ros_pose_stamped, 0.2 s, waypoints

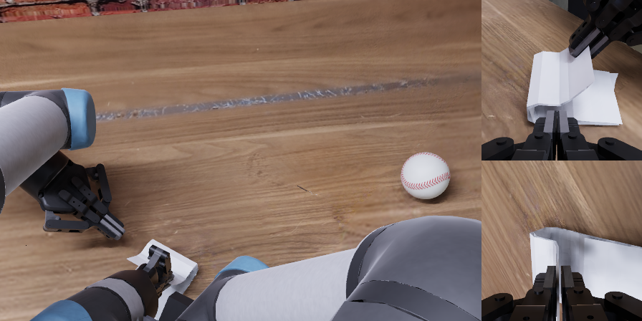R 408 79 60, 56 -32 -76, -59 49 -64, 4. L 503 145 60, -56 -67 -49, -77 64 1, 1. Camera 9 32 888, 57 -9 -81, -16 -99 0
right_pose: {position: {x: 0.4081, y: 0.0793, z: 0.0603}, orientation: {x: -0.417, y: 0.841, z: -0.287, w: 0.189}}
right_gripper: {position: 0.0037}
left_pose: {position: {x: 0.5027, y: 0.1449, z: 0.0597}, orientation: {x: 0.367, y: -0.780, z: 0.211, w: 0.460}}
left_gripper: {position: 0.0012}

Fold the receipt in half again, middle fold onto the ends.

right_gripper: {position: 0.0000}
left_pose: {position: {x: 0.4835, y: 0.0994, z: 0.0627}, orientation: {x: 0.375, y: -0.795, z: 0.201, w: 0.432}}
left_gripper: {position: 0.0000}
